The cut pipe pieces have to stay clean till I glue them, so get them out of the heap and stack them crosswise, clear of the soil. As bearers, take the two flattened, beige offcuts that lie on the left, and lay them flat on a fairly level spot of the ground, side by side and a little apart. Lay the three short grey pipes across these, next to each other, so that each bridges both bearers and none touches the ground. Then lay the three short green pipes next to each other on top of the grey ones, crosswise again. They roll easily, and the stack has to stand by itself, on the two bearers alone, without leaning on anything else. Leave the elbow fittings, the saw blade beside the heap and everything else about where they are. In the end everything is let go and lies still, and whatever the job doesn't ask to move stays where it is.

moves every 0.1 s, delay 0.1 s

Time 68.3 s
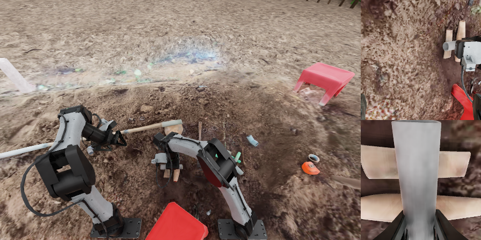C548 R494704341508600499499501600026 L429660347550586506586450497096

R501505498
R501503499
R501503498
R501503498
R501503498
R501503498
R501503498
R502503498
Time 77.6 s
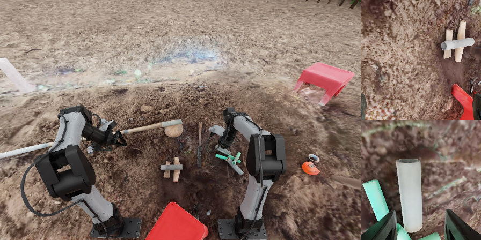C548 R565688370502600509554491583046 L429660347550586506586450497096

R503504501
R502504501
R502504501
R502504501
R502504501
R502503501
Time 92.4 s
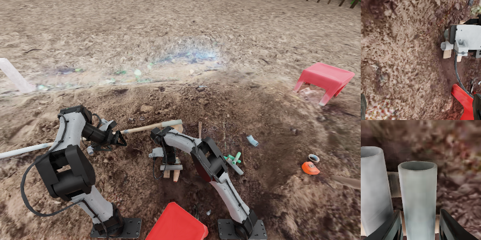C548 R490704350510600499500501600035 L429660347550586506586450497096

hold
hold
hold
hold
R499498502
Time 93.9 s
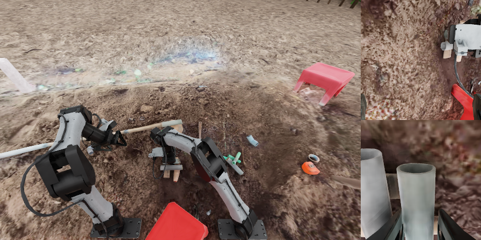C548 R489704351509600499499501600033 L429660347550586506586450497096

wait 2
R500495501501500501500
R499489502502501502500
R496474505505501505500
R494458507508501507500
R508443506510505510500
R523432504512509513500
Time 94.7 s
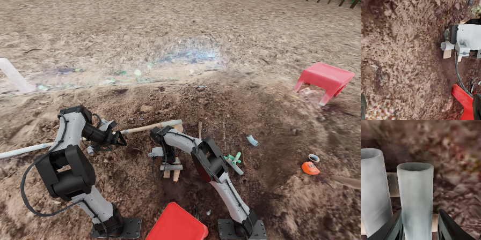C548 R489702351508600501499499600033 L429660347550586506586450497096

R537444499510511512500
R546464500508512510500
R549483496505512508500
R535493493502508505500
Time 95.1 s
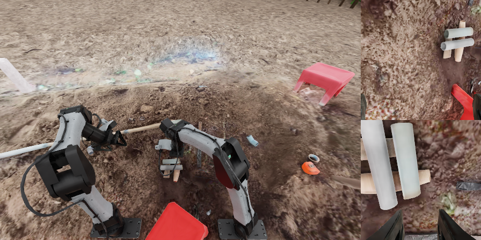C548 R499686352497599512508488599033 L429660347550586506586450497096

R532491493502508506506
R534489494504508508506
R542487492505509509500
R532487495504507508500
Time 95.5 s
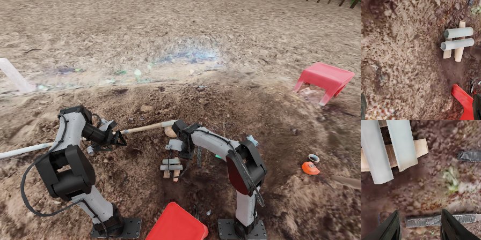C548 R513685351494598516518485597038 L429660347550586506586450497096

R531489494504507508500
R534492493505507508500
R543492490505508508500
R531491493505506507500
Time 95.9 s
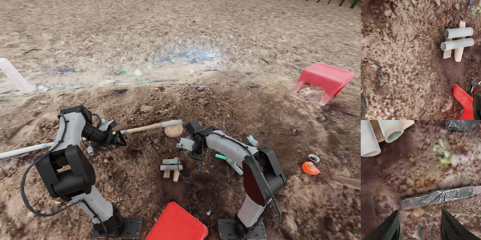C548 R523683350490597521526482595038 L429660347550586506586450497096

R529492493505505507500
R533494492505506507500
R541494490505507507500
R529493492505505506500
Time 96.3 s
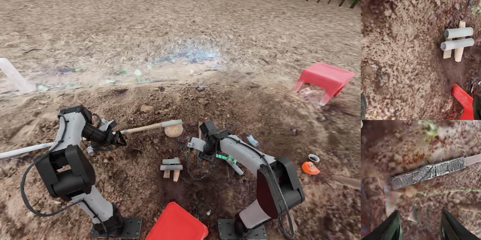C548 R535681350488596527535479591039 L429660347550586506586450497096

R528494492505504506506
R532496491505505507506
R540495491506507508500
R527495492506505506500
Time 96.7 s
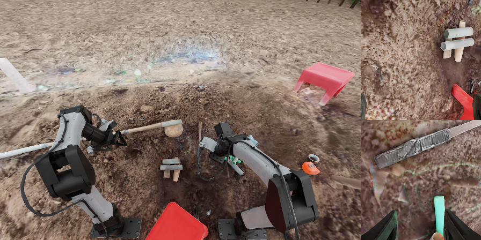C548 R547679349486594533543476587044 L429660347550586506586450497096

R525495492506504506500
R529496491506505507500
R538495491507507507500
R525496492506504506500
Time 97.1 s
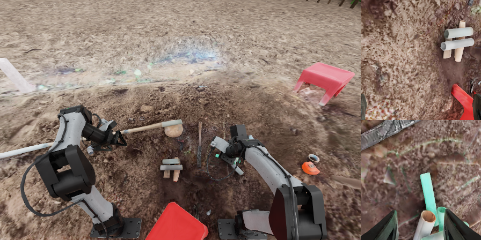C548 R561677348486591540554473580044 L429660347550586506586450497096

R523499492507503506505
R528502492507504506505
R533502490507505506500
R522501492506503505500
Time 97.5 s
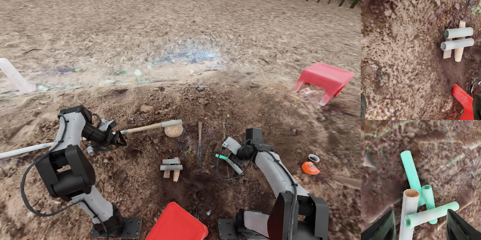C548 R571677347486588545560471575049 L429660347550586506586450497096

R514505493504500505500
R510509493502499505500
R510512493500499505500
R507513493499498505500
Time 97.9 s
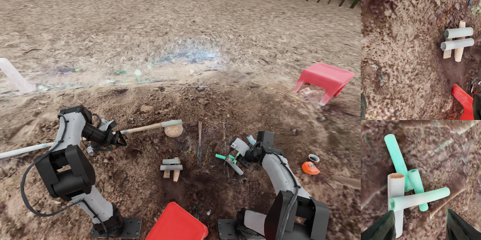C548 R578678347485586548563471572049 L429660347550586506586450497096

R505512494499498505500
R503509494500499504500
R500506495501499503500
R499507496501499503500
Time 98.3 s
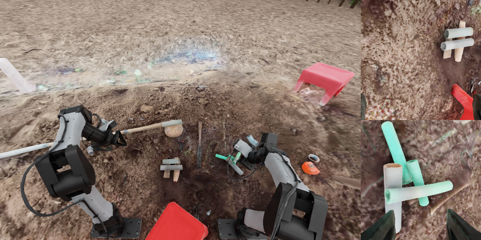C548 R581681346484587546563473573049 L429660347550586506586450497096

R499510495500499504500
R500512495499500504500
R499511494499500504500
R498508495500500503500
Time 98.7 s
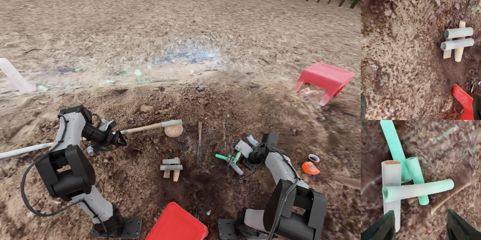C548 R582683346483588545563475574049 L429660347550586506586450497096

R497506495501500503500
R497505495501500503500
R496505494500500503500
R496505495500500503500
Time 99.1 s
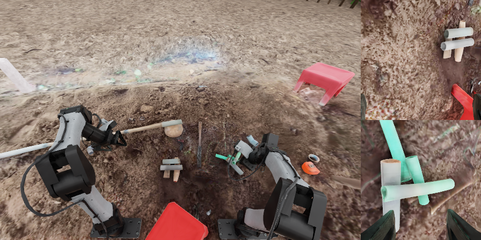C548 R582683346483588545563475574049 L429660347550586506586450497096

R496505495500501504500
R496505495501501503500
R496504495501501503500
R496504495501501503500
R496504495501501503500
R496504495501501503500
R496504495501501503500
R496503495501501503500
R496503495501501503500
R497501496501501503500
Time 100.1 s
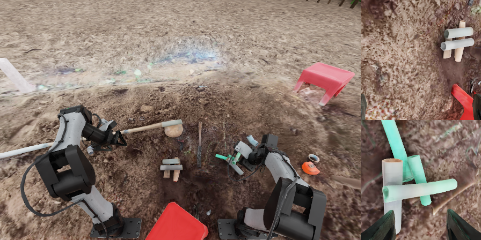C548 R582684345482588544563475574049 L429660347550586506586450497096

R498500497
R498500497
R498500497
R498500497
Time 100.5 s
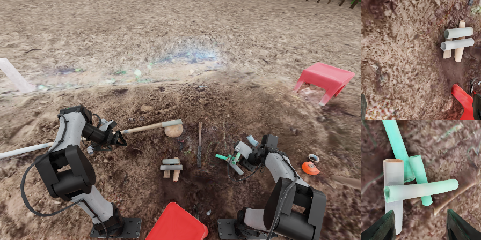C548 R582684345482588544563476574049 L429660347550586506586450497096

R498500497
R499499498
R499498499
hold
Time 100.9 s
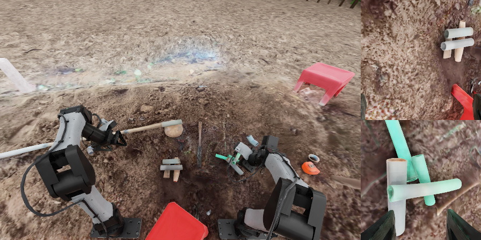C548 R582684345480587545563477574049 L429660347550586506586450497096

hold
hold
hold
hold
hold
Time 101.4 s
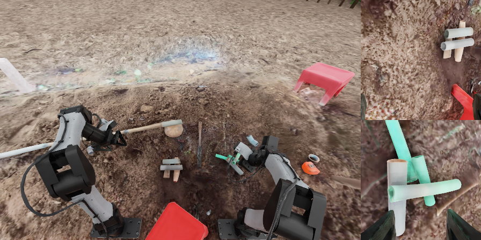C548 R581684344480587545564476574049 L429660347550586506586450497096

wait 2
R500502500499500500500
R500505499498500501500
R499511497495500502500
R498518495493499503500
R497525493490499504500
R496528492489499504500
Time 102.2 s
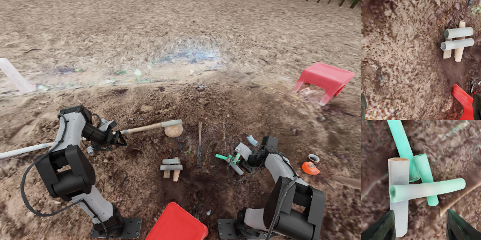C548 R581687344479588542564480574049 L429660347550586506586450497096

R496528491489499504500
R496525491490499504500
R497521493491499504500
R498514495494499502500
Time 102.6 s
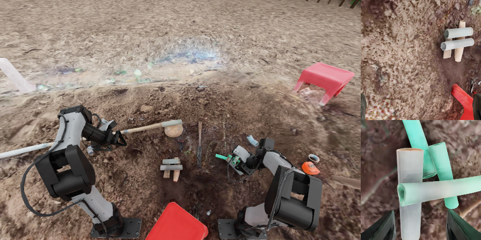C548 R580694342475591533565490575049 L429660347550586506586450497096

R498512496495499502500
R498511496495499502500
R498513496494499502500
R498513496495500502500
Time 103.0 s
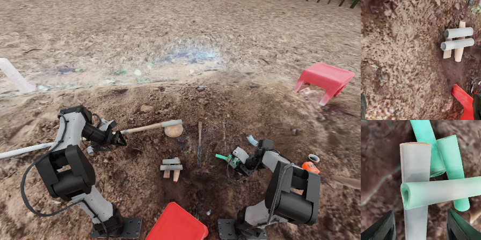C548 R580697341474592529565495576049 L429660347550586506586450497096

R498511497496499502500
R498510497496499502500
R498511496495499502500
R499509497496499502500
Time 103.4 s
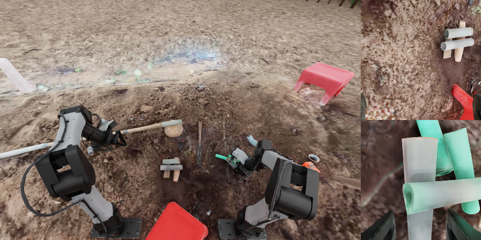C548 R579700340472592526565498576049 L429660347550586506586450497096

R499506498
R500504499
R499503500
R499503500
R499503500
R499504500
R499504499
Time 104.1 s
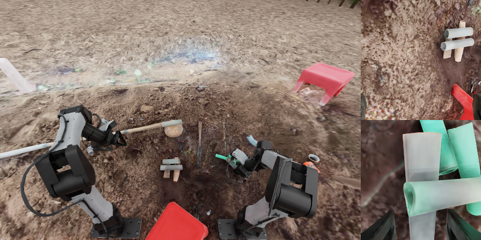C548 R579701339471593525565500576049 L429660347550586506586450497096

R500502500
hold
hold
R500501501500499500494
R500501501500499500494
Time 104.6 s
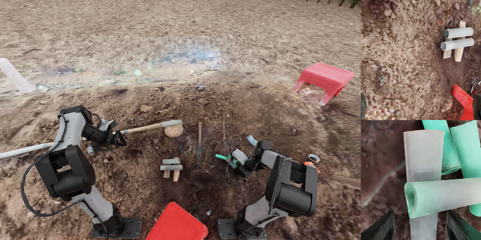C548 R579701339471593524565501576048 L429660347550586506586450497096

R500501501500500500488
R500501501500499500488
R500501501499499500488
R500501501500499500488
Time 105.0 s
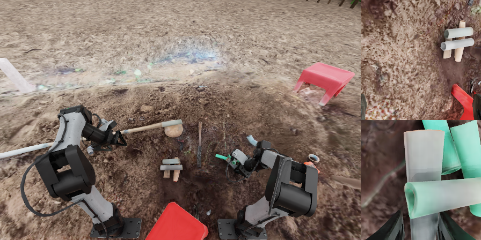C548 R579701339471593524565501576032 L429660347550586506586450497096

R500500501500499500488
R500500501500499500488
R500500501500499500494
R500500501500499500494
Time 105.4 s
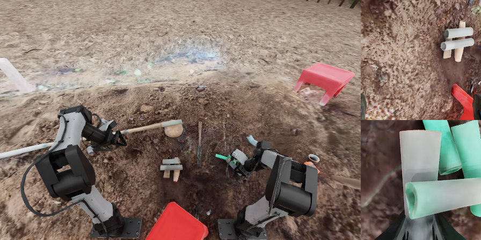C548 R579701339471593524565501576024 L429660347550586506586450497096

R498497498501499499494
R496495494503499498504
R493490489505499497500
R491485486508500496500
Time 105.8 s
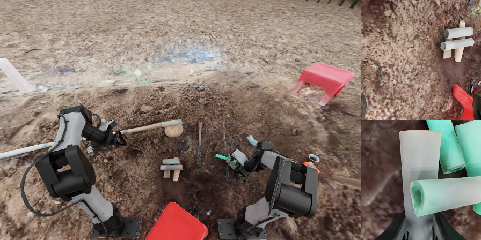C548 R578700337471592525565500576024 L429660347550586506586450497096

R494475494511500495500
R497468500512500494500
R493455502506495494500
R487447499499490494500
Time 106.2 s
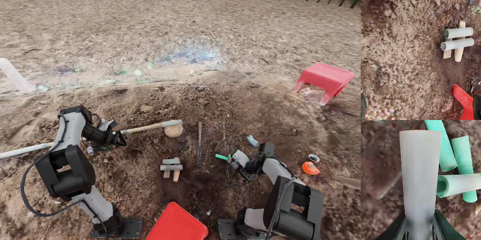C548 R576691334475591534565490576024 L429660347550586506586450497096

R479453507498488492500
R474463514502488490500
R468476507500490490500
R467487503498492491500
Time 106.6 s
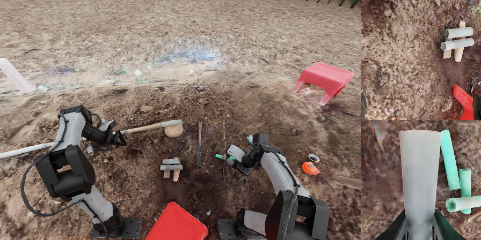C548 R567680335474593527552490585024 L429660347550586506586450497096

R467491505499494491500
R465495505499495491500
R478496505499498493500
R478498505499499493500
